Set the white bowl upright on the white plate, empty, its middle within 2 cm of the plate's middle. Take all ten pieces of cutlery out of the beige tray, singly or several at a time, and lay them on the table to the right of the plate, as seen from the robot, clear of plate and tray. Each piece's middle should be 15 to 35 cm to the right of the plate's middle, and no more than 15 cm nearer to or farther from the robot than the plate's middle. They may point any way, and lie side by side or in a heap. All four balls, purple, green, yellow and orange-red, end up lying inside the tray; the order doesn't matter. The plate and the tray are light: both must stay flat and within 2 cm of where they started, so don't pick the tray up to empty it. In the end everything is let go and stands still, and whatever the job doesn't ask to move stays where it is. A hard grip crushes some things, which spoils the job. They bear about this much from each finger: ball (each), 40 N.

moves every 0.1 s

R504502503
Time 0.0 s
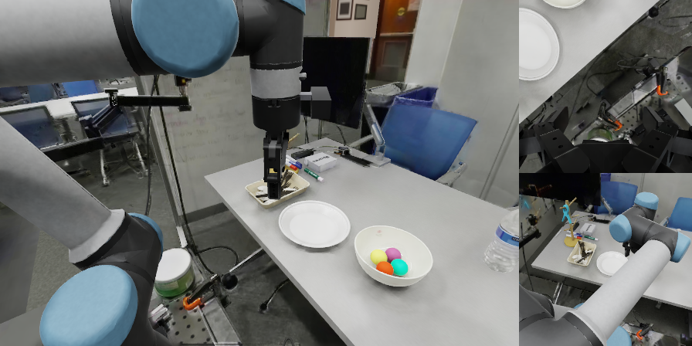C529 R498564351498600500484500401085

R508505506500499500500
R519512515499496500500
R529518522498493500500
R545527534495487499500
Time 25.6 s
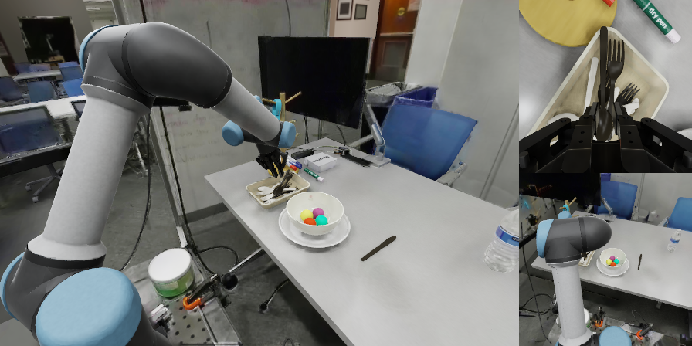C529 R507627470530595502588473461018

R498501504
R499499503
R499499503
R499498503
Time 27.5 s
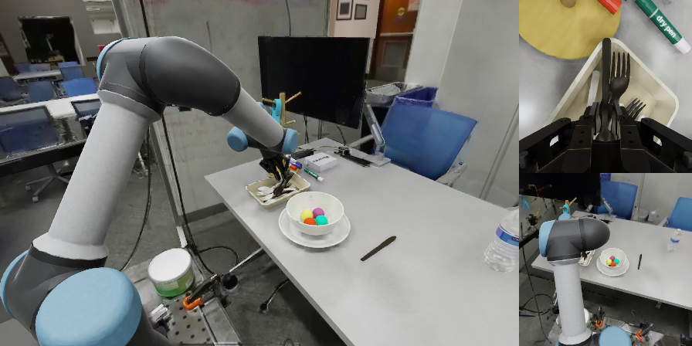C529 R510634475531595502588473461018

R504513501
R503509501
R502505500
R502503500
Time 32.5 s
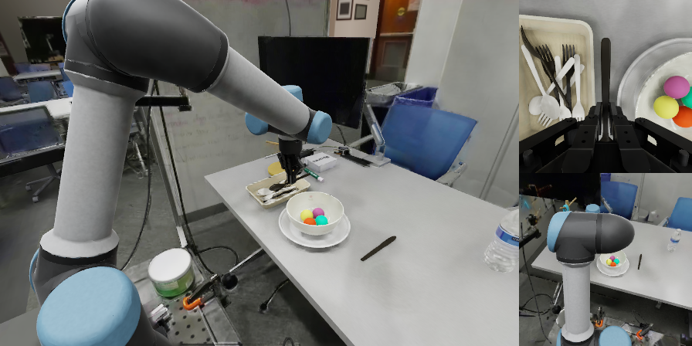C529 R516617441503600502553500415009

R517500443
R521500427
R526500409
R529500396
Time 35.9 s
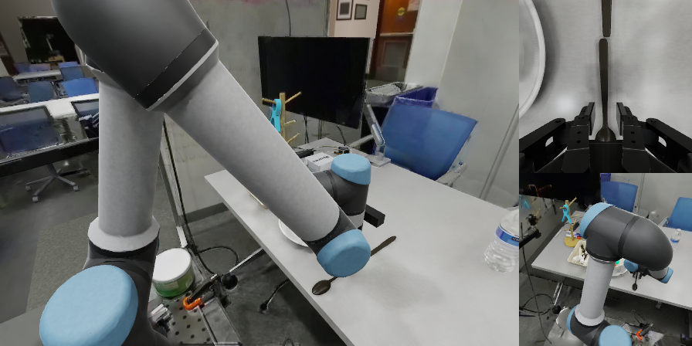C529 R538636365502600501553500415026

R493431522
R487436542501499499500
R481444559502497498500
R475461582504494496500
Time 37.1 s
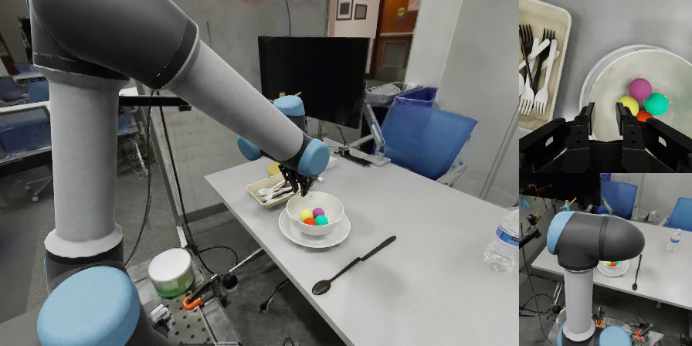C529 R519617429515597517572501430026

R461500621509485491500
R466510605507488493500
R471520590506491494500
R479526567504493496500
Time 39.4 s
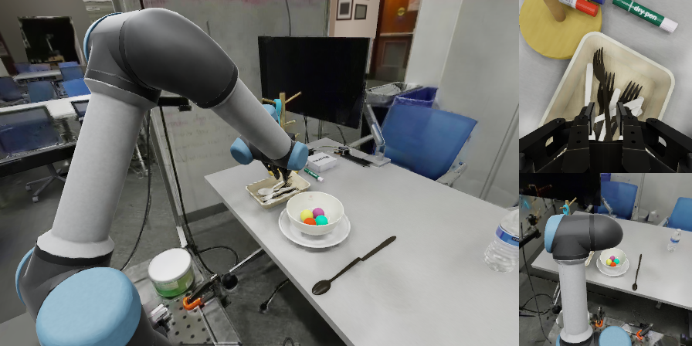C529 R510629467518594529584500446026

R514528518500489500500
R512528514500493500500
R510527511500497500500
R507521508
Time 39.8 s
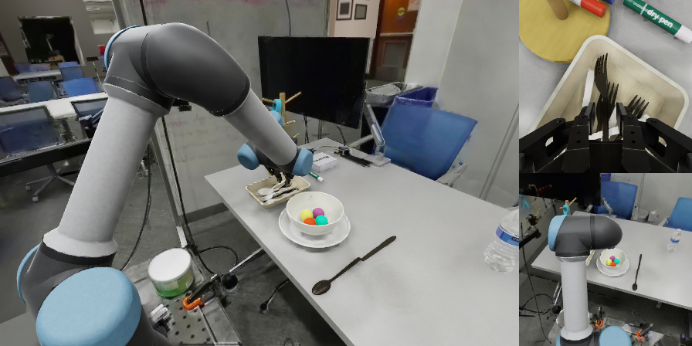C529 R512635471516594530588500453026

R505516506
R503511503
R502506502
R501504501
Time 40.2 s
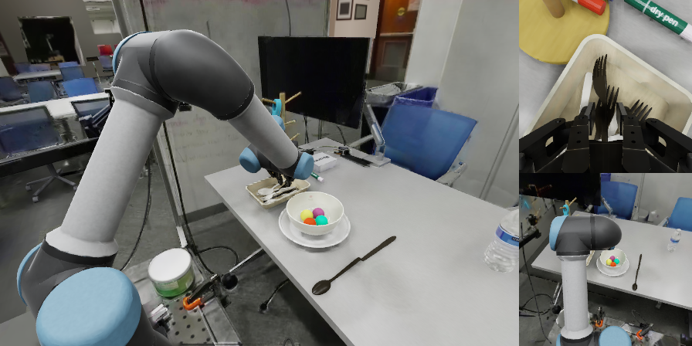C529 R513638472516594530588500453026

R501502500
hold
hold
hold
R500500500500500500474
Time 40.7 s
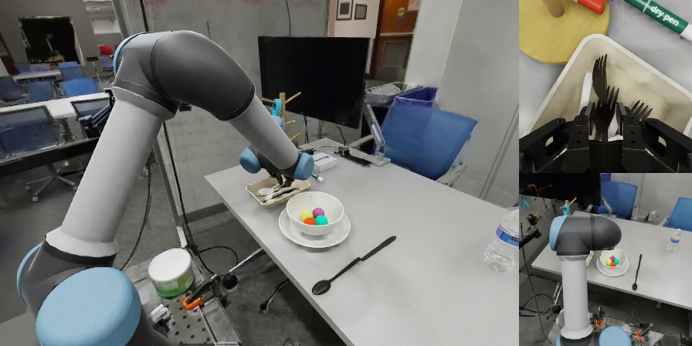C529 R513639472516594530588500453026

R500500500500500500474
R500500500500500500474
hold
R500500500500500500487
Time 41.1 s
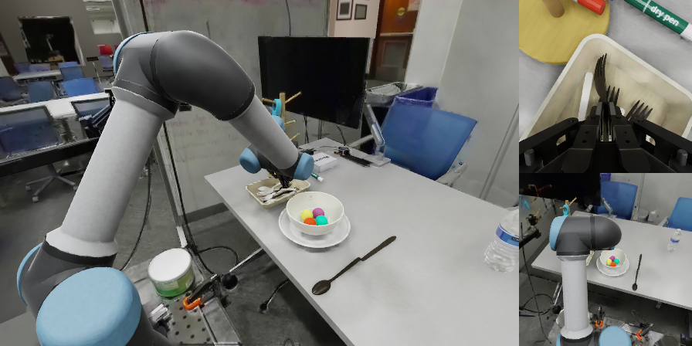C529 R513639472516594530588500453006

R500500500500500500494
R500495499500500500494
R499491498500500500494
R499479497
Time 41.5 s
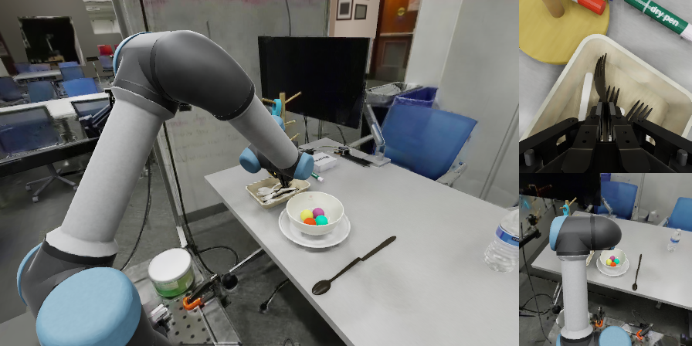C529 R513638472516594530588500453006

R498467495
R497450492498507502494
R497437490497513503494
R499432482495521505494
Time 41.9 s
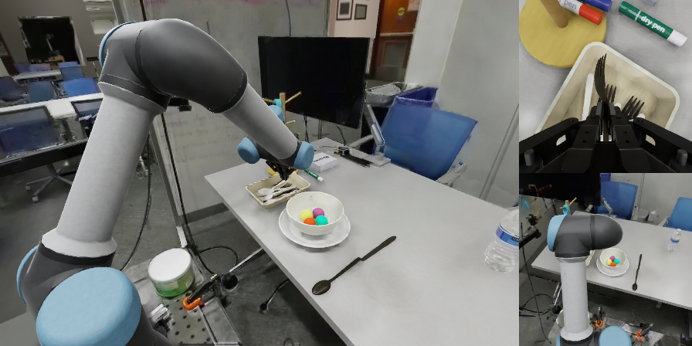C529 R513628471516595528586501449006

R500430475494526506494
R503442460493530507494
R506454446492533507494
R508469438492531507494
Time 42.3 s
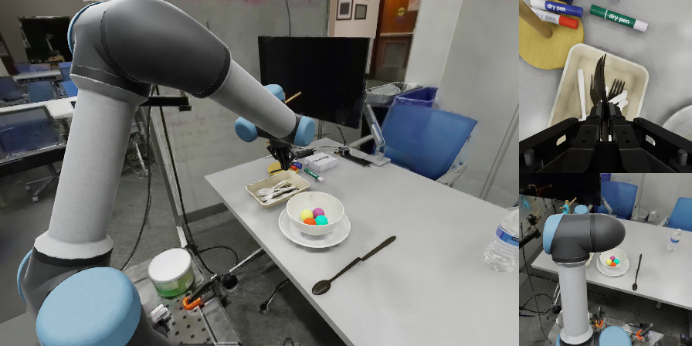C529 R513615463516597519571502430006

R510481434493528506494
R509489443494522504494
R507494452496516503494
R505496465497510502494
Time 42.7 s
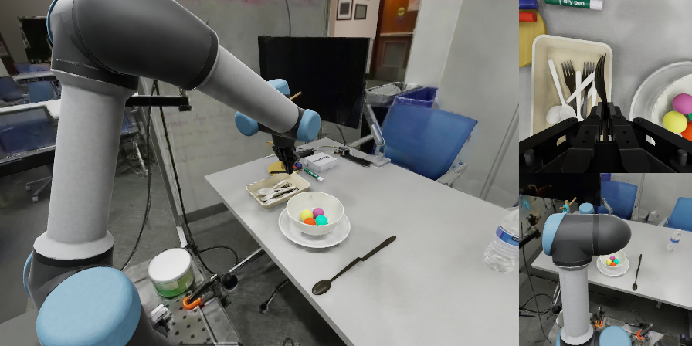C529 R515612449515598511556501417006

R503497476498506501494
R502498485499503501494
R501498491
R501498494
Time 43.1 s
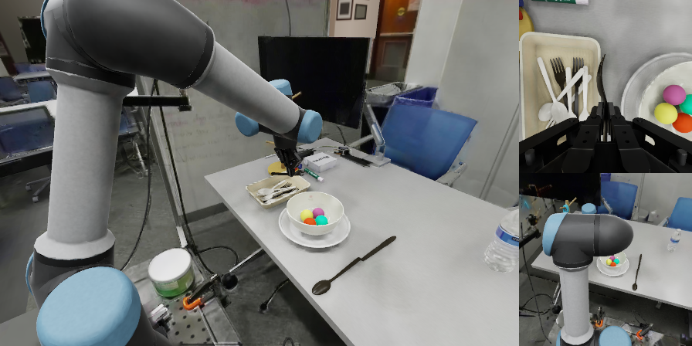C529 R516612445514599509553500415005

R500498496
R500498497
R500498498
hold
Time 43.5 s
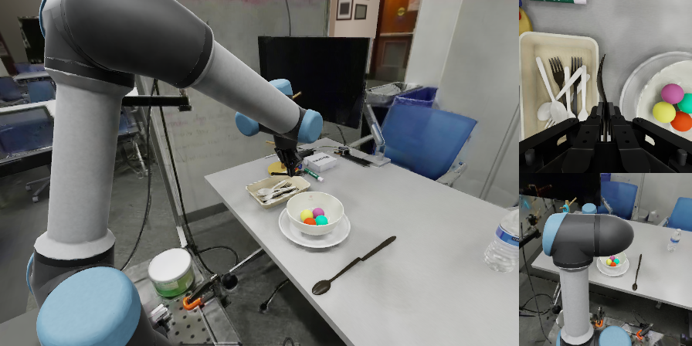C529 R516611444514599509553500415005

hold
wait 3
R503501497
R507501493
R517500482500500498496
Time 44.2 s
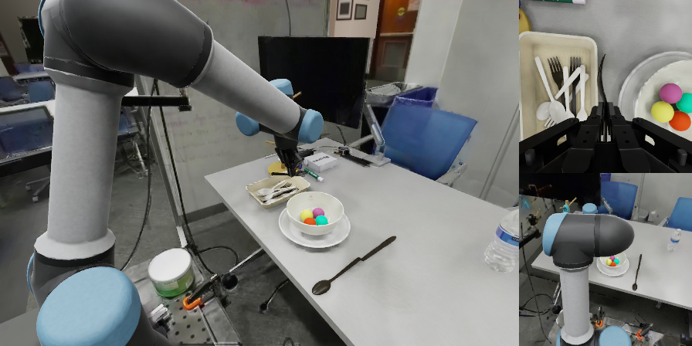C529 R517611443514599509553500415005

R527500473
R541499458500500495496
R553498446499500493496
R566498432499499490496
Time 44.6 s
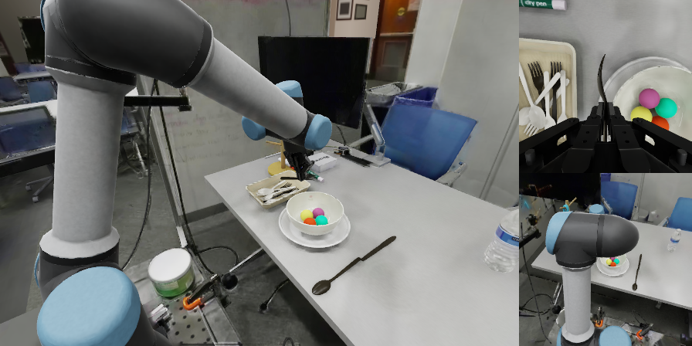C529 R525611435517598509553498415005

R576497422498499488496
R583497415498499486496
R586497411498499484496
R588497409497499484496
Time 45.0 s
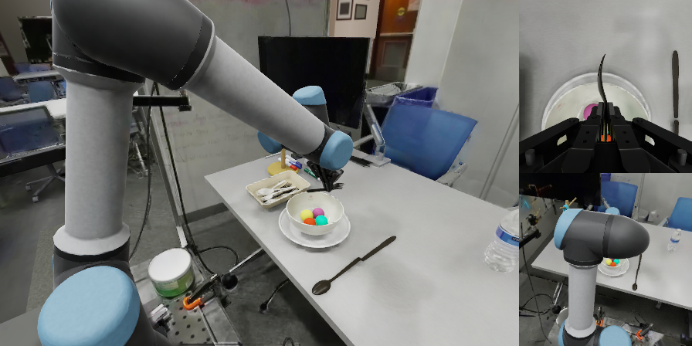C529 R544610415528596508553491416004

R588497408497499483496
R586497410497499485496
R584498412498499486496
R574508422498499490496
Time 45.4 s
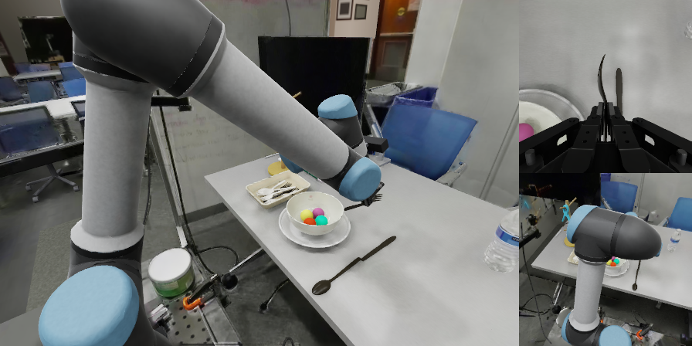C529 R565609394540592506553483417004

R564518431499500492496
R548539447499500495496
R535557461
R523568474
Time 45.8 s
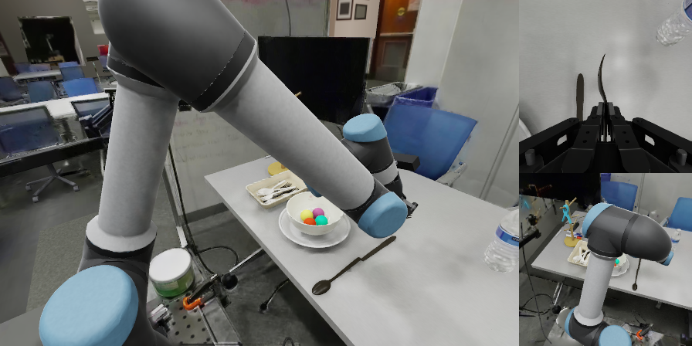C529 R577614381544589506552480417004

R514573483
R508565490
R504555494
R501541497
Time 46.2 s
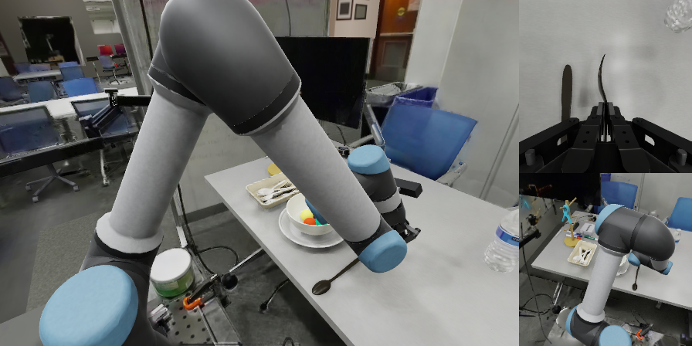C529 R580631377545589505552479417004

R500529498
R500519499500500501524
R500512499500500501524
R500508500500500501524
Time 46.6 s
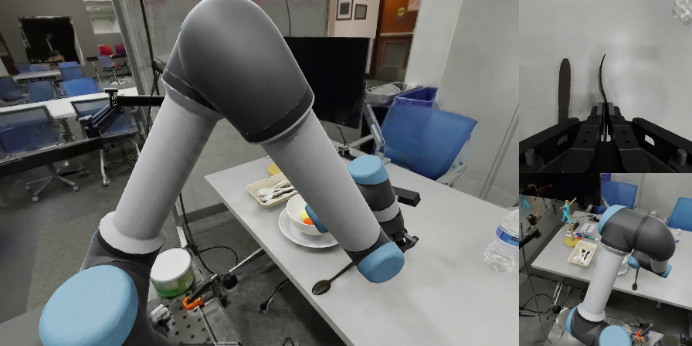C529 R580636376545589505552479417010

R500505500500500500524
R500503500500500500513
R500502500
hold
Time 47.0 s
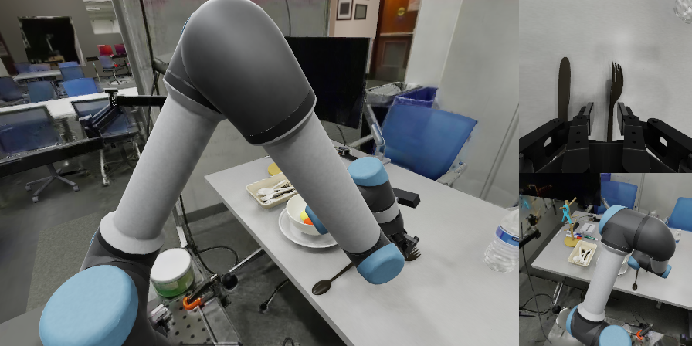C529 R580637376544589505552479417028

hold
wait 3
R500495500
R499489501
R498473503
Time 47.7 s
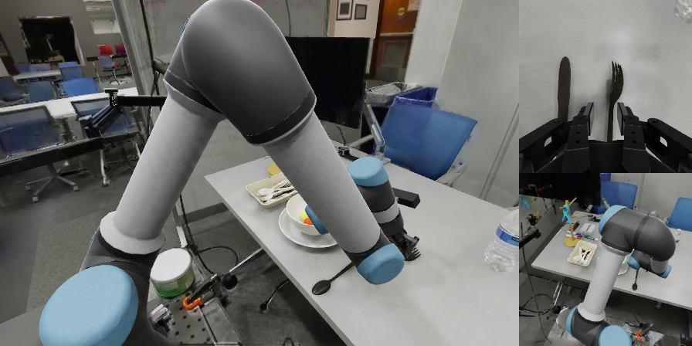C529 R580637376544589505552479417028

R497458505
R489445515
R481437524
R465444542499498501492
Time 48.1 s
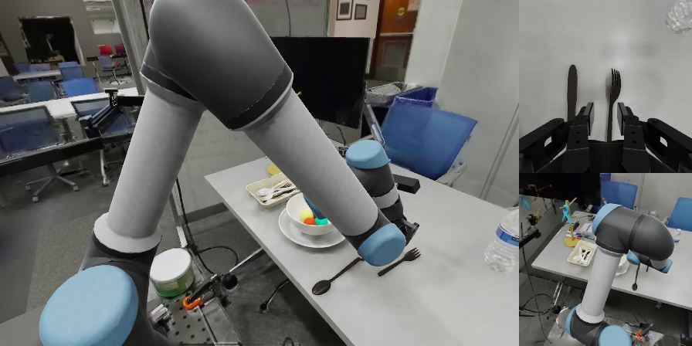C529 R578626379544590505552480417028

R451455557499497503492
R436469573498494505492
R425480584497493507490
R418488591496491509500
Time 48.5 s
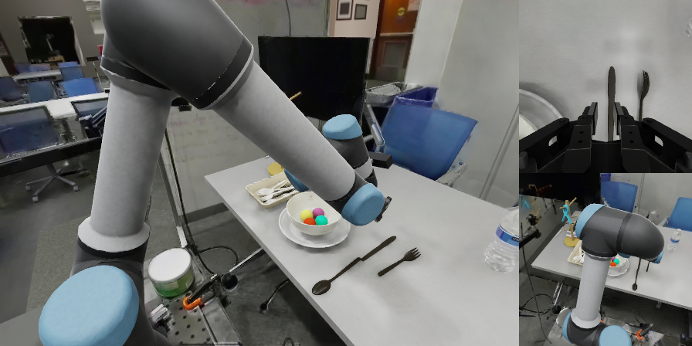C529 R564619395540592506556481419020

R414492595496489510500
R412494597495488511500
R411495598495487512500
R410495598495487513500
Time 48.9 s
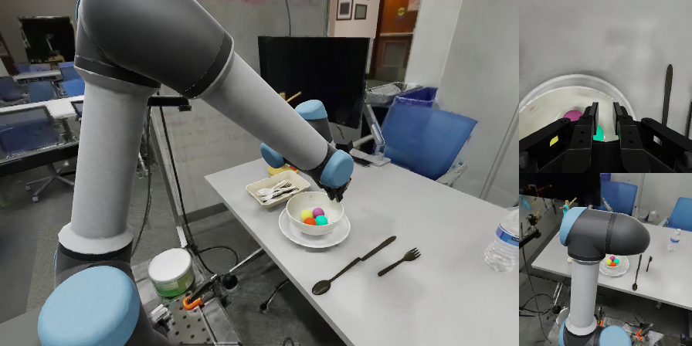C529 R544618418531595506565483426018

R409496598495487513500
R409497598495487513500
R408498599495487513500
R412499595495488511500
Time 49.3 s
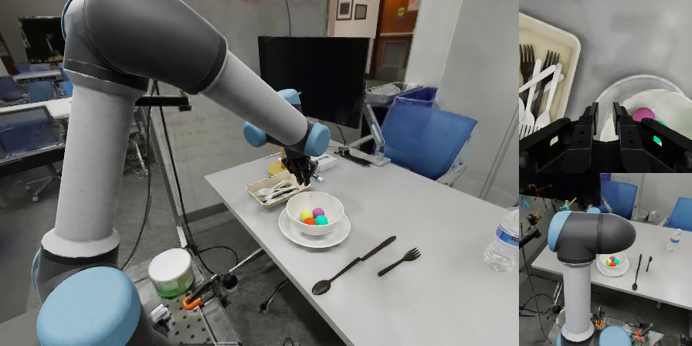C529 R523617441520598504574488434018

R416500590496490510500
R428510578496492508500
R440520567497494506500
R457526549498495505500
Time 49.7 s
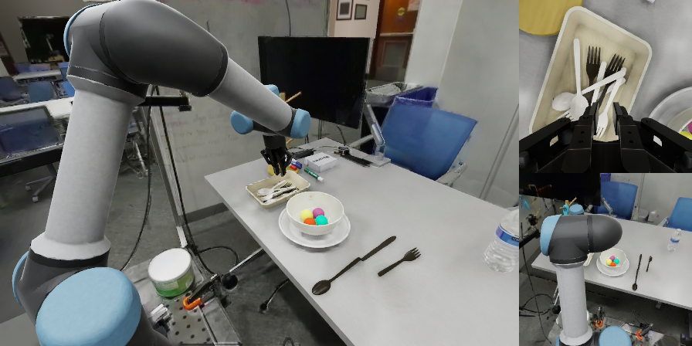C529 R507618459513599502579491439018

R470529536499497503500
R481525523499498502500
R488519514
R493512509
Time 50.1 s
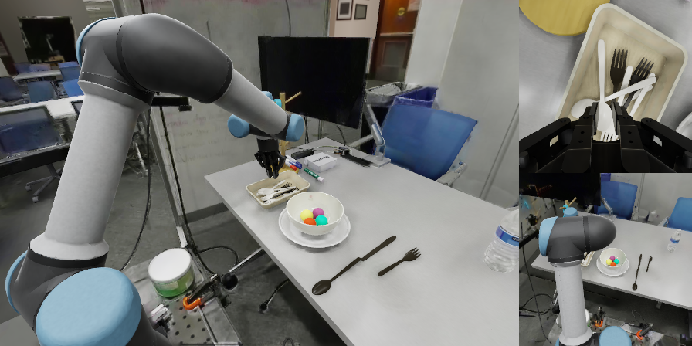C529 R501626467510599501581493441018

R496506506
R497502504
R498500503
R498500503
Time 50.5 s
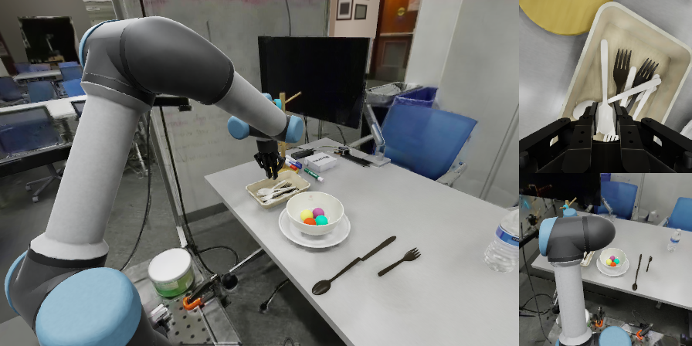C529 R500627468510600501581493442018

R498499502
R499499502
hold
hold
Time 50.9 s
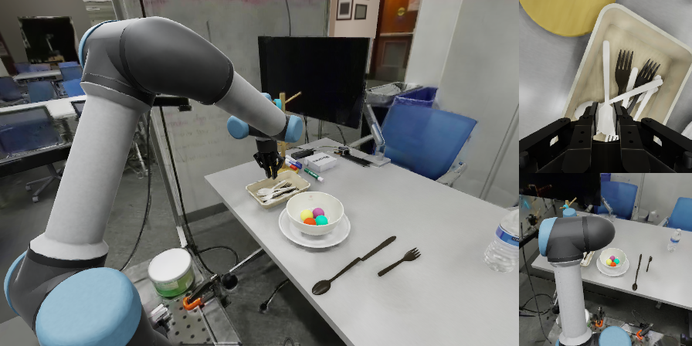C529 R500627468510599501581493442018

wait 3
R502503500
R504506502
R509514505
R514521509
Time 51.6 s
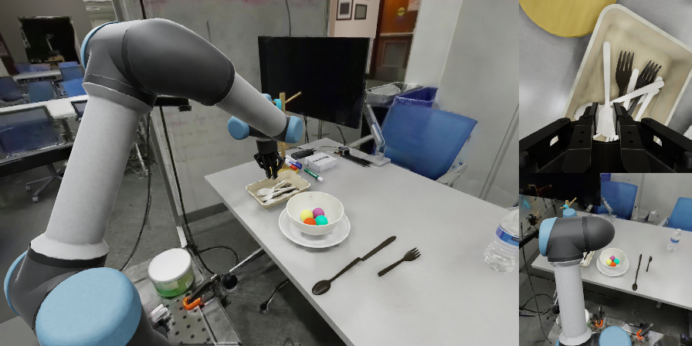C529 R500628469510600501581493442018

R515526509
R514530507
R511529505
R508527503
